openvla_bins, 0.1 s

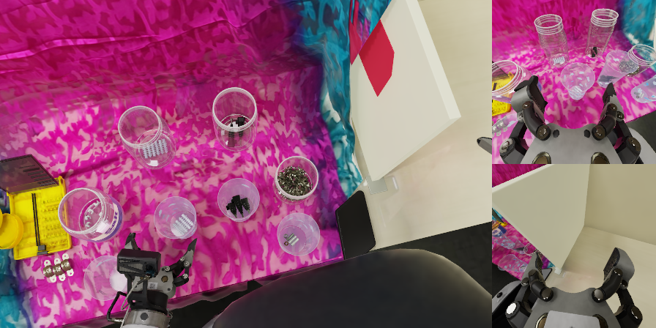R 427 -80 743, -58 -67 46, 80 -58 17, 121. L -158 143 873, 7 -83 56, 100 8 -1, 107. Camera 1046, 0 -25 -97

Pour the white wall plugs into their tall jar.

128 128 128 128 128 128 255 129 128 128 128 128 128 229
